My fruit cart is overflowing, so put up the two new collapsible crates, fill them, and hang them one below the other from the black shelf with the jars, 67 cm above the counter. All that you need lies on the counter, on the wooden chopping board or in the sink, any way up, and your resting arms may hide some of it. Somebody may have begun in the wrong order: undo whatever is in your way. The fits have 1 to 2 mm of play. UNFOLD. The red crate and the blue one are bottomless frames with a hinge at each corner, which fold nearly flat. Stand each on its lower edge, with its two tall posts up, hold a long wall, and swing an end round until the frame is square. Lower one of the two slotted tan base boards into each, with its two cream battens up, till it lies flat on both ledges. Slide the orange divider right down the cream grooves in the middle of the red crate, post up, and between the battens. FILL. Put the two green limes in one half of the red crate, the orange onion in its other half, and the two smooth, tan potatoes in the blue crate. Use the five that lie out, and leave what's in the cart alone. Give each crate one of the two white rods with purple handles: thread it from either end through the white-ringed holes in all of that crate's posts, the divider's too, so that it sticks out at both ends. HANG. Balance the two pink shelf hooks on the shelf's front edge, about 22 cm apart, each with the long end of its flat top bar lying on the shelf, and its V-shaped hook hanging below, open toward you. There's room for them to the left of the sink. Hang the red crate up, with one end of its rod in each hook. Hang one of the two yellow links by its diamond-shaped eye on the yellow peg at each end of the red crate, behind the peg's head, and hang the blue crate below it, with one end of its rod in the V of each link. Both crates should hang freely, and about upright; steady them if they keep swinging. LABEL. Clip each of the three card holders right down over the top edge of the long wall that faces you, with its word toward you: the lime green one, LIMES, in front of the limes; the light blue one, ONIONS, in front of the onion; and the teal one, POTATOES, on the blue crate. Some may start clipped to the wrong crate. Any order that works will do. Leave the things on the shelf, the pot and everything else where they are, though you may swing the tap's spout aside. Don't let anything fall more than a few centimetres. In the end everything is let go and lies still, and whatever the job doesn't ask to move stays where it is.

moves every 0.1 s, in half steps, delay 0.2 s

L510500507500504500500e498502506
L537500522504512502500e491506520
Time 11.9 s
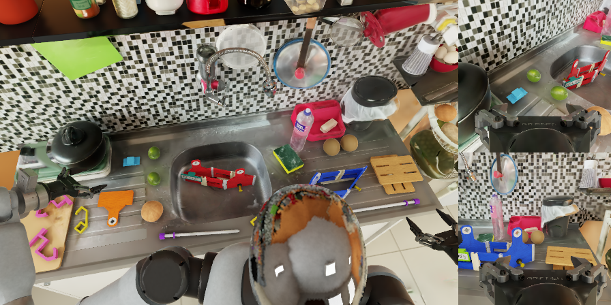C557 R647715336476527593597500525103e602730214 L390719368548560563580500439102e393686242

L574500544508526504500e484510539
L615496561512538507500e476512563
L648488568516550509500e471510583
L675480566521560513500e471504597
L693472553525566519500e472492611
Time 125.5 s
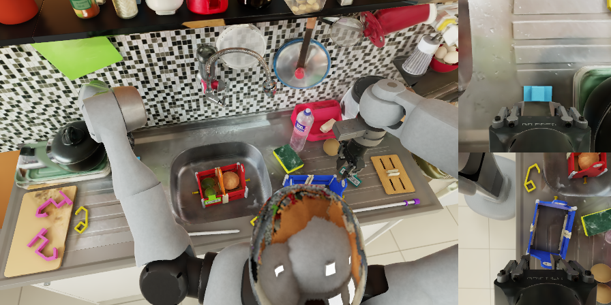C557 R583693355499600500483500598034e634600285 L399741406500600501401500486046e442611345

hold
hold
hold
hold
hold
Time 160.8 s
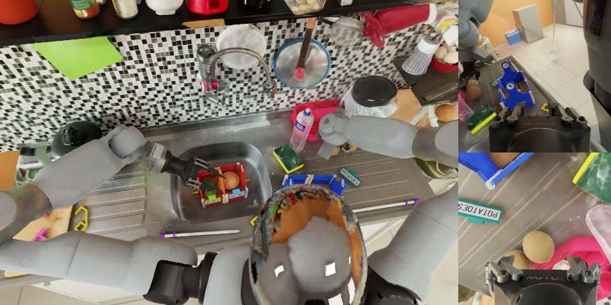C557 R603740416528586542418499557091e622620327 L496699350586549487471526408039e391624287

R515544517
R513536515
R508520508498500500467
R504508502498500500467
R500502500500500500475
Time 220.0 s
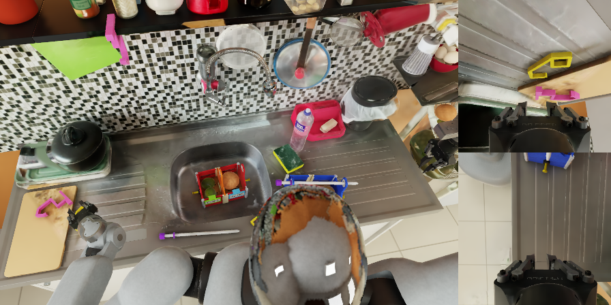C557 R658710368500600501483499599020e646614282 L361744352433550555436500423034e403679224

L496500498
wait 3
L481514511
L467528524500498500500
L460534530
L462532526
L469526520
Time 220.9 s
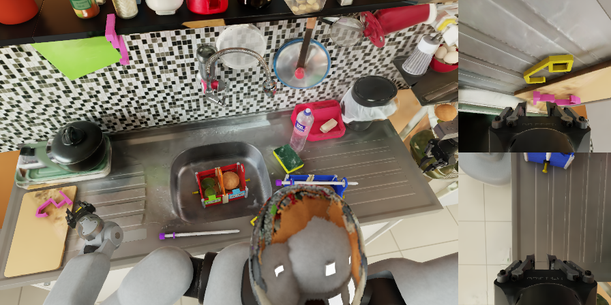C557 R658710368500600501483499599020e646614282 L356748355433550555437499423034e400680228

L475520517
L485512509498498500472
L494506502500498500472
L502502500500500500481
L502502500500500500493
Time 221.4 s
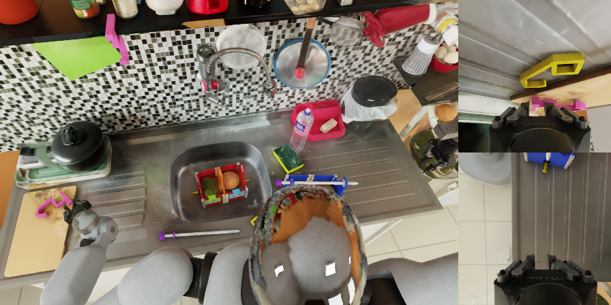C557 R658710368500600501483499599020e646614282 L350753359432550554437499422019e397683233

L502502500500500500493
L502502500500500498493
hold
hold
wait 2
L500476500
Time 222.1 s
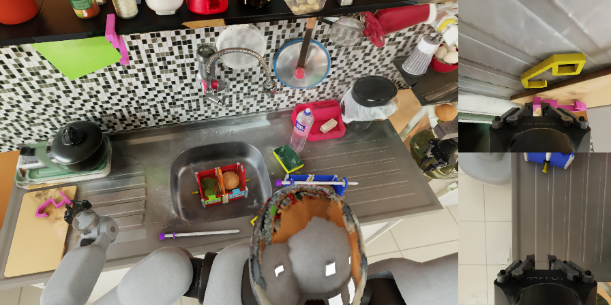C557 R658710368500600501483499599020e646614282 L350753359432550554437499422014e397683233

L500450500
L508408502504500500490
L518388503508502500490
L532370504516504497490
L540366500520504493490e535474452
L546360501524506493490e539476452
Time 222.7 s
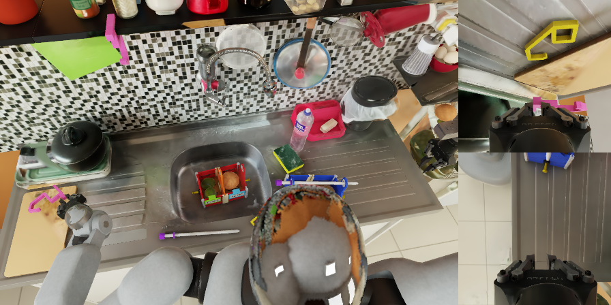C557 R658710368500600501483499599020e646614282 L353736358434551555437503422014e401681227

L546362501525506491490
L544362498525508487490
L542358502527510487490
L538358498527510485490e536504472
L538358498527512483490e527500477
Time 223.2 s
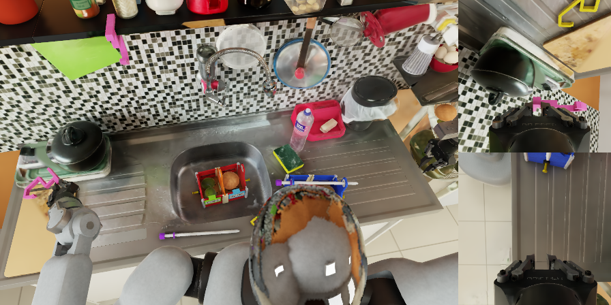C557 R658710368500600501483499599020e646614282 L364704357443546568435526428014e411679216

L532358496527512483490
L528358494527514479490
L524358493525516477490
L521358491523516475490e494464498
L520360493522518473490e488446499
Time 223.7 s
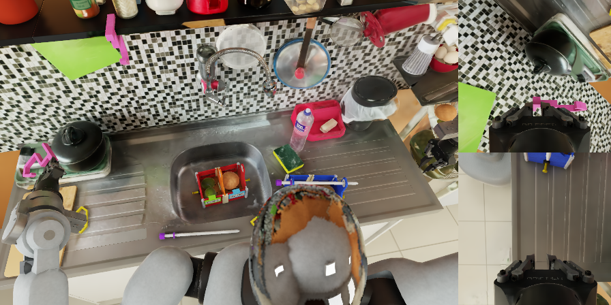C557 R658710368500600501483499599020e646614282 L376671357463539584435554447014e416680212

L519360491520518471490
L518360493518520467490
L516362493516522467490
L510360493514522465490
L508360492512522463490
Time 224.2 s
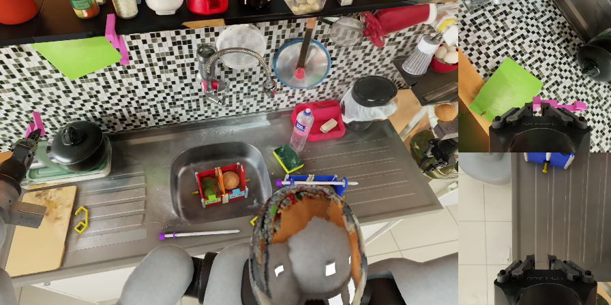C557 R658710368500600501483499599020e646614282 L386637356492530595446579470014e413668213

L504360494512522459490e457444546
L502362494513522455490e449458557
L494366496513520455490
L486374497513516455490
L472420500512512463490e455512556
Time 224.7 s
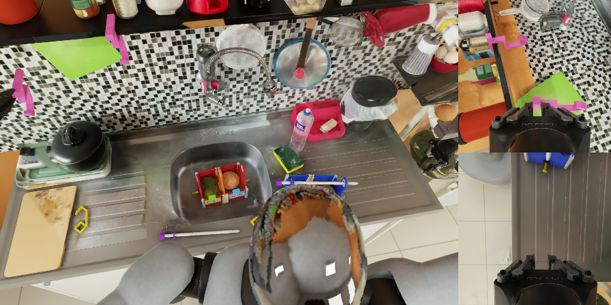C557 R658710368500600501483499599020e646614282 L392603355524517596476596489014e404654223

L462464502514508473490e453550551
L476484501509504484490
L490494497502500494490
hold
hold
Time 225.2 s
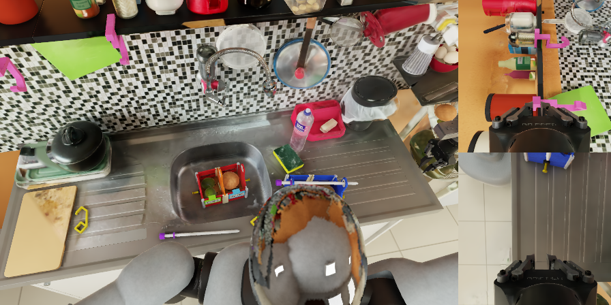C557 R658710368500600501483499599020e646614282 L388589355535501594500600499014e396655233

hold
L495498516
L492498532502498502490
L491500546e474506541
L493502548e471510548
L493498548
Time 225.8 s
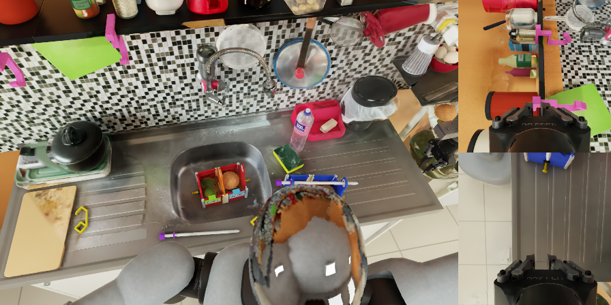C557 R658710368500600501483499599020e646614282 L386589359534501594499600499014e394654235

L489496545
L492506534
L497514518e487518523
L498510506500500500517e491520516
L504504504500502500517
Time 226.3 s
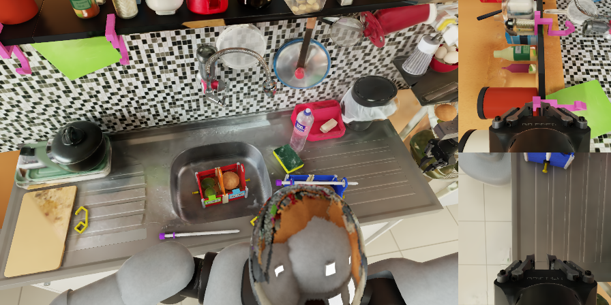C557 R658710368500600501483499599020e646614282 L385590369534501594499600500014e390655243

L502504504498500500514
L500504504498500500505
hold
hold
hold
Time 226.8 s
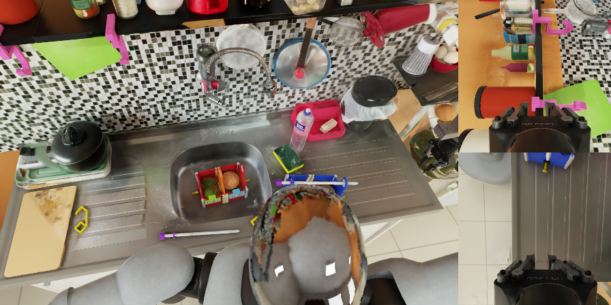C557 R658710368500600501483499599020e646614282 L385591370534501594499600499029e389657244

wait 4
L491500475
L483500451
L476510435498498498500
L482524437494500498500e509526478
L505568450482504495500e514526471
L524602463472504490500
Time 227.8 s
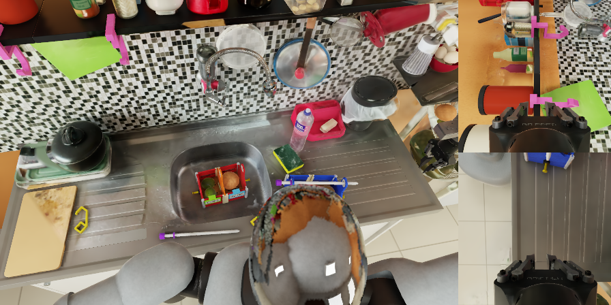C557 R658710368500600501483499599020e646614282 L382593360535503594500600497030e391659240

L538626474464506492510
L545632477464508492510
L545634479463506490507e539492444
L547634477463506490500e545480440
L547638477462506492500
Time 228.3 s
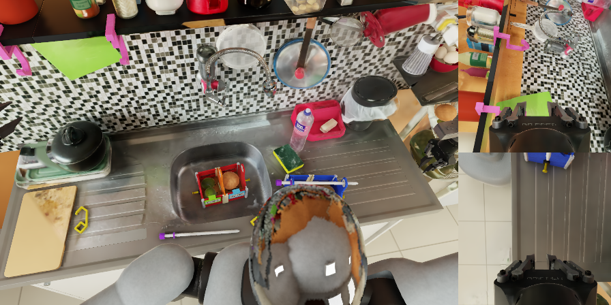C557 R658710368500600501483499599020e646614282 L389620352540524588506596472038e396663231

L547638477462508492500
L547634477463508490500e534468466
L547632477463508490500e536454468
L545636475463506490500
L549636475463508490500
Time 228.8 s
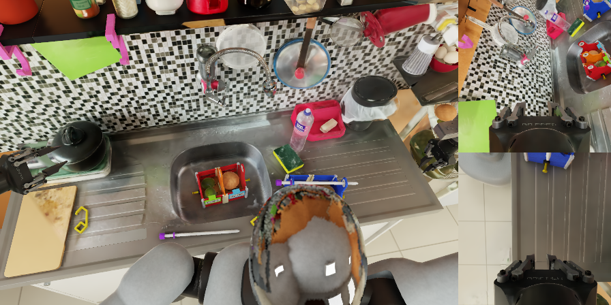C557 R658710368500600501483499599020e646614282 L400653345548547574511581442039e405658221

L548636473463508490500e514454495
L550634473463508490500e512440503
L548634471463506490500
L550632473463508490500
L550632473463508490500e478456539
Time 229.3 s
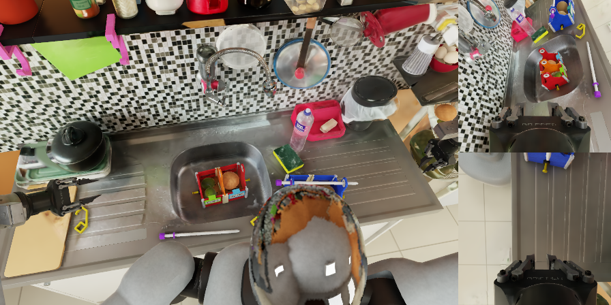C557 R658710368500600501483499599020e646614282 L411687339557563553513557419039e408648220

L550632473463508490500e471450550
L548632469463508490500
L550630471463508490500
L548628471463506490500
L548626471463506488500e447494595
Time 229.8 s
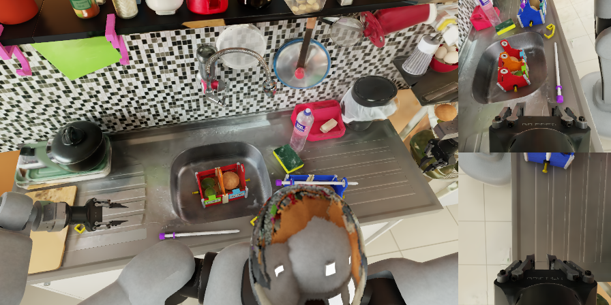C557 R658710368500600501483499599020e646614282 L422720333565572527510526404039e401640231

L535600476470504490500e457496586
L521578479478504495500
L507540490488500499500
L502514496
hold
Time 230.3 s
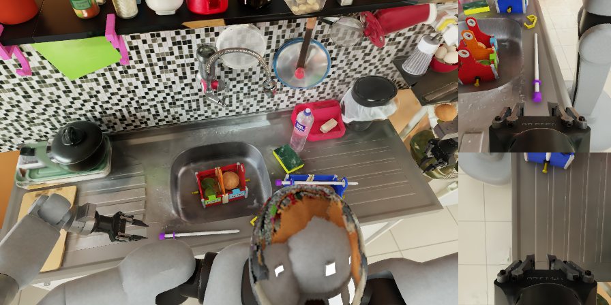C557 R658710368500600501483499599020e646614282 L432745327571571505506501400039e390640249

hold
hold
L516518501
L534536502
L548542497
L546540497
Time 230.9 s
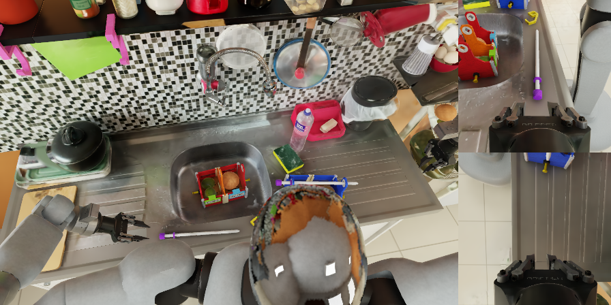C557 R658710368500600501483499599020e646614282 L433748328570571506508501400039e389641251

L538532498
L532526498
L518514499500502498470
L510504499500502498470
L502500500500502500478
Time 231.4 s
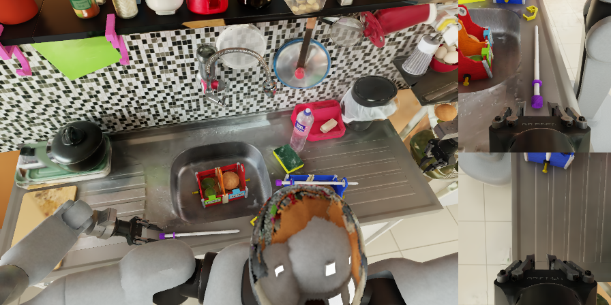C557 R658710368500600501483499599020e646614282 L441757328570571505507500400035e387643255

L500500500500500500490
L500500500500500500490
L500500500500500500490
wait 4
L500474500
L500450500
L490444497502498498490
